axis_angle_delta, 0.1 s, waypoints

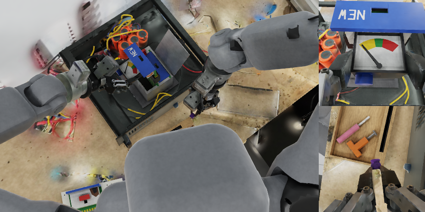R 299 -118 142, -22 25 -94, 76 66 -1, 13. L 447 47 202, 34 -72 -60, -90 -43 0, 60. Camera 4 45 1293, 28 -5 -96, -19 -98 0

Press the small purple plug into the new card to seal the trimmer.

right position: 1.3 1.3 2.0; rotation: 0.02 -0.04 -1.00 17.2; gripper: 0.0
left position: 0.0 0.0 -0.1; rotation: -0.94 -0.05 -0.33 0.4; gripper: 1.9
